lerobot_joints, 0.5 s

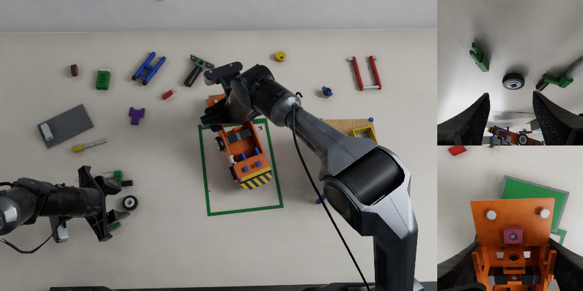R joints 33 124 -97 -1 54 12, 412 -35 89, 23 14 -96, 38 -92 -4, 80. L joints 9 92 -25 -58 37 -54, 222 220 50, 20 -48 -85, 93 37 0, 55. Camera 3 3 850, 41 -1 -91, -2 -100 0
{"right_j1.pos": 33.2, "right_j2.pos": 124.1, "right_j3.pos": -97.4, "right_j4.pos": -0.8, "right_j5.pos": 53.6, "right_j6.pos": 11.6, "right_grip.pos": 80, "left_j1.pos": 8.9, "left_j2.pos": 92.4, "left_j3.pos": -24.7, "left_j4.pos": -57.7, "left_j5.pos": 37.2, "left_j6.pos": -54.4, "left_grip.pos": 55}

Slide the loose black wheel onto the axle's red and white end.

{"right_j1.pos": 33.2, "right_j2.pos": 124.1, "right_j3.pos": -97.4, "right_j4.pos": -0.8, "right_j5.pos": 53.6, "right_j6.pos": 11.6, "right_grip.pos": 39, "left_j1.pos": 8.8, "left_j2.pos": 93.4, "left_j3.pos": -25.2, "left_j4.pos": -58.4, "left_j5.pos": 37.2, "left_j6.pos": -53.6, "left_grip.pos": 54}
